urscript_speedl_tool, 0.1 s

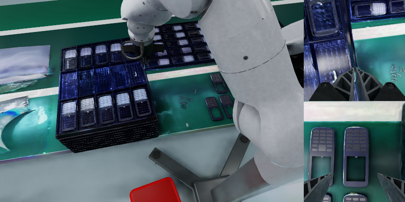R 388 704 594, -4 97 25, 99 0 17, 65. L -33 566 552, -2 98 21, 100 1 4, 2. Camera 762, -1 83 56, 100 1 0

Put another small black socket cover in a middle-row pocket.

speedl(in_tool([0.000, 0.000, 0.000, 0.00, 0.00, 0.00]), a=5) # right
rq_move(50) # right
speedl(in_tool([-0.020, -0.130, -0.014, 0.05, 0.12, -0.51]), a=5) # left
rq_move(255) # left
